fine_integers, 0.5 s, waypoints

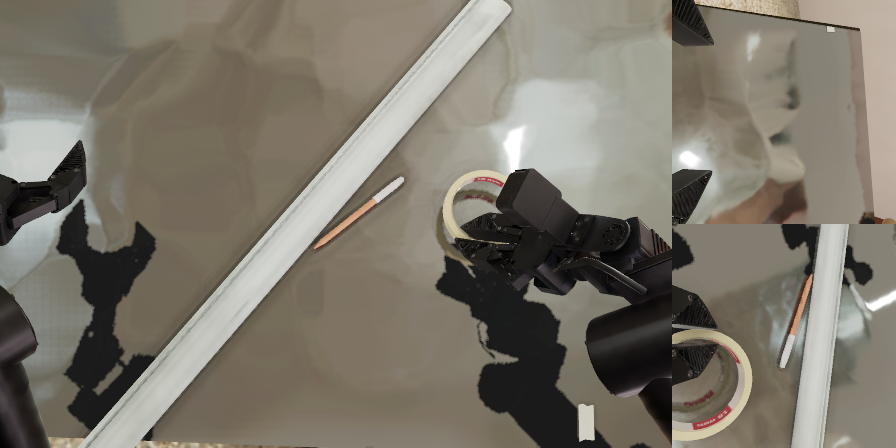R 388 -158 54, 27 51 -82, 87 -49 -2, 12. L 485 336 158, 79 -21 -58, -26 -96 0, 103. Camera 161 4 1039, 24 0 -97, 1 -100 0
38767,-15804,5415,-23517,-13753,-7334,1240,48518,33561,15812,26613,-3587,13825,10300

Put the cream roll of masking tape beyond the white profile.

53639,-25813,6260,-23665,-13757,-7504,0,48518,33561,15812,26613,-3587,13825,10300
